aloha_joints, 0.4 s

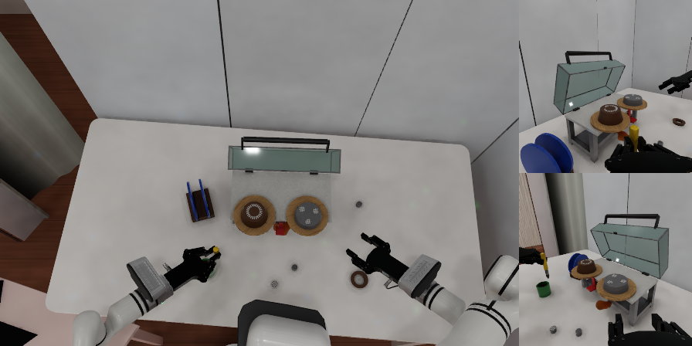R joints 46 69 -48 85 -87 -81 -7, 320 -226 151, 64 64 -43, 71 -71 0, 50. L joints 18 -100 -73 -82 -126 52 -67, 300 136 155, 60 -75 -29, -78 -62 -1, 13. Camera 35 32 1284, 39 -1 -92, 0 -100 1
[0.309, -1.753, -1.276, -1.427, -2.195, 0.905, -1.165, 0.20, 0.803, 1.212, -0.845, 1.479, -1.510, -1.418, -0.117, 0.79]

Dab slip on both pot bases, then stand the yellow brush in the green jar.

[0.357, -1.778, -1.344, -1.264, -2.261, 1.032, -1.024, 0.13, 0.803, 1.212, -0.845, 1.479, -1.510, -1.418, -0.117, 0.80]
